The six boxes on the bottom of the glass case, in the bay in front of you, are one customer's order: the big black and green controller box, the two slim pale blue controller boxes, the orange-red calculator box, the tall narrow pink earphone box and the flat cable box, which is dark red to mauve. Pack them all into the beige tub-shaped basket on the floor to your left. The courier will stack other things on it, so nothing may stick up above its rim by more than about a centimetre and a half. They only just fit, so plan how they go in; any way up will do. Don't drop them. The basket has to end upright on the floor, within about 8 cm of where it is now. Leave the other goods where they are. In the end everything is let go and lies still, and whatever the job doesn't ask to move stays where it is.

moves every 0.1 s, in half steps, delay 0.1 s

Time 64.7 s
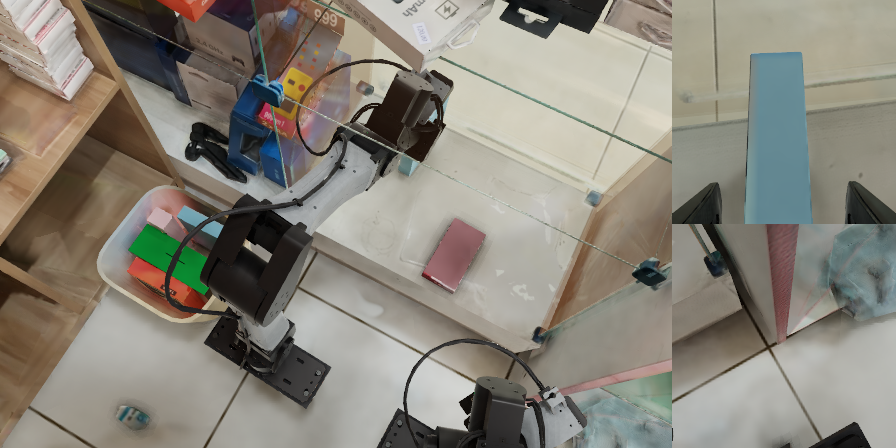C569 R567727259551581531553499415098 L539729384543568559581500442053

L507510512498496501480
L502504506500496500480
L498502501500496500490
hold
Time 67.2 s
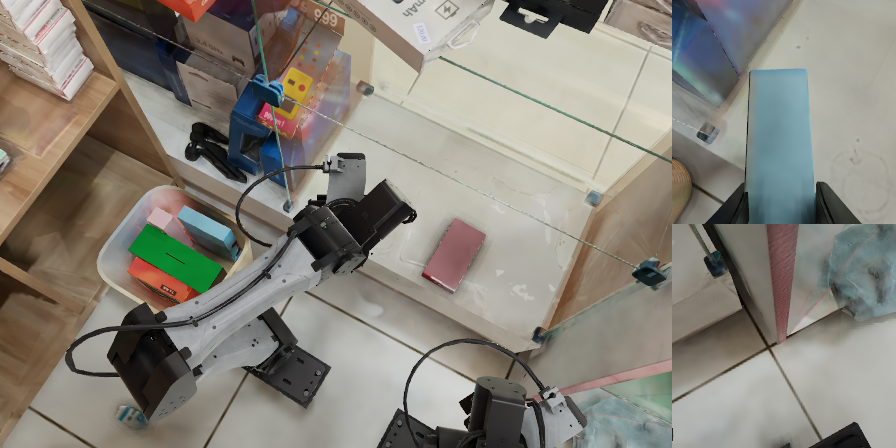C569 R567727259551581531553499415098 L496723340488575565599505512027

L360424476523412470490
L357434494524414472490
L359448517520424480490
L368460528515436488490
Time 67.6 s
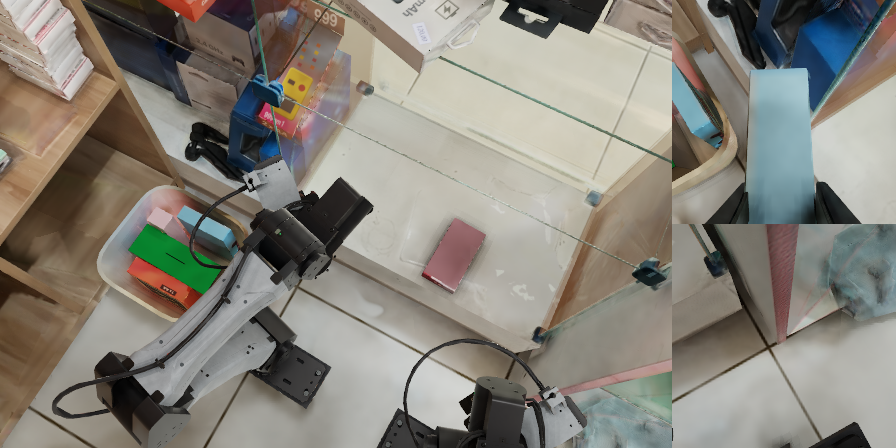C569 R567727259551581531553499415098 L472714337467573560580488559027

L378480544506450493490
L384498550496460500490
L403530537485472501490
L419552522483480500490
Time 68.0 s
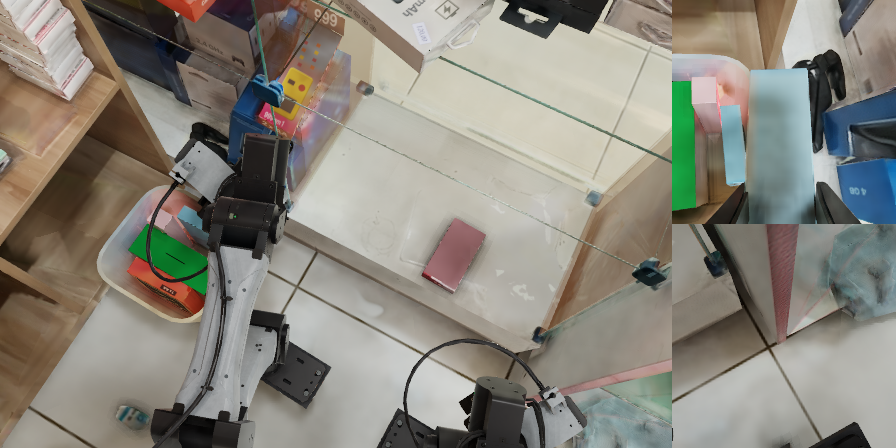C569 R567727259551581531553499415098 L451714346450572548554483582027

L444540510490490502490
L459524505497494503490
L482508503
L490504497
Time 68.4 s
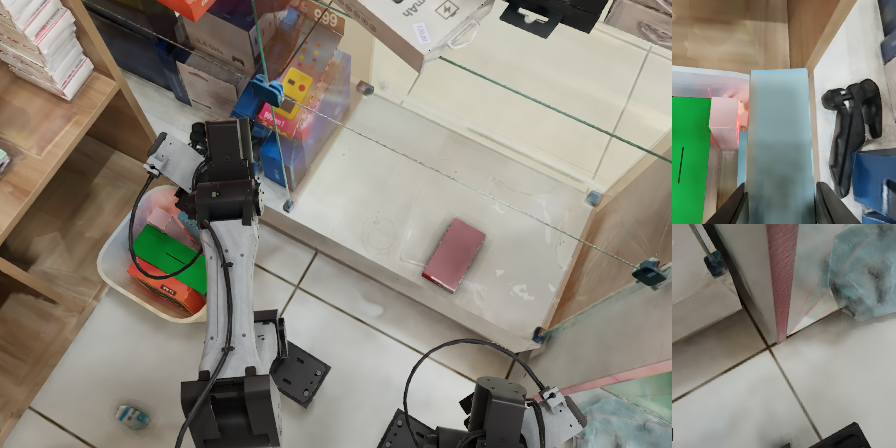C569 R567727259551581531553499415098 L443718349446572544547482586027

L497506493494504502490
L497506493494504502490
L498506494
L498506494
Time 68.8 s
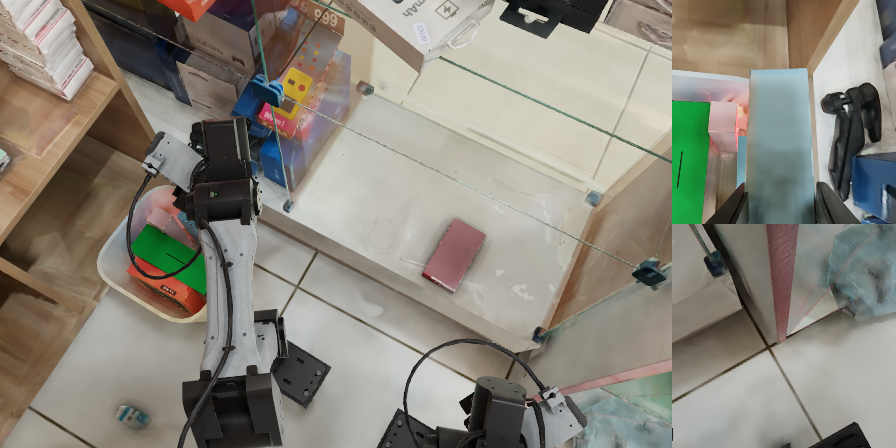C569 R567727259551581531553499415098 L443718349447572544548483586027

L498504494
L499502496
hold
hold
